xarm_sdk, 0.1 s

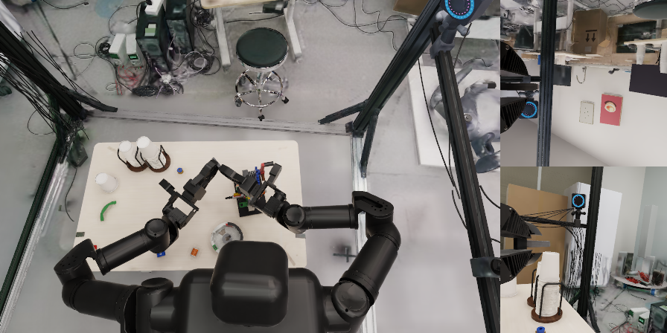R 455 101 261, 59 81 -6, 5 -11 -99, 12. L 476 133 258, 80 -59 10, -4 11 99, 23. Camera 48 -5 1288, 38 0 -93, 0 -100 -1
right.set_servo_cartesian([455.1, 100.6, 260.6, -93.7, -6.0, -35.6])
right.set_gripper_position(108)
left.set_servo_cartesian([475.6, 133.0, 257.9, 84.1, 3.6, 53.3])
left.set_gripper_position(203)

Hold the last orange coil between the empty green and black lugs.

right.set_servo_cartesian([450.3, 98.8, 263.8, -100.5, -9.4, -32.6])
right.set_gripper_position(0)
left.set_servo_cartesian([462.4, 142.3, 256.8, 84.1, 3.6, 53.3])
left.set_gripper_position(205)
